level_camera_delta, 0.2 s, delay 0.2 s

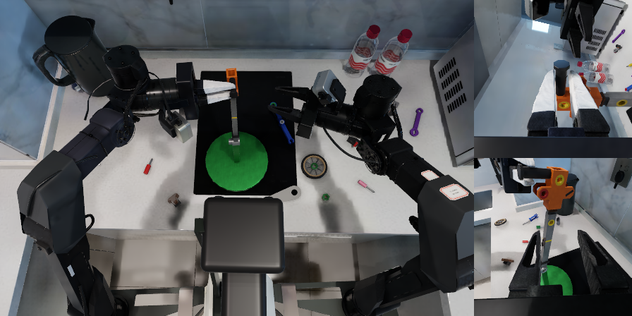R 79 568 318, -92 11 38, 38 3 92, 35. L -23 524 316, 100 0 9, 2 98 -21, 10. Camera 929, -1 95 32, 100 1 0

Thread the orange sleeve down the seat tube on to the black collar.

L498502500502499501490
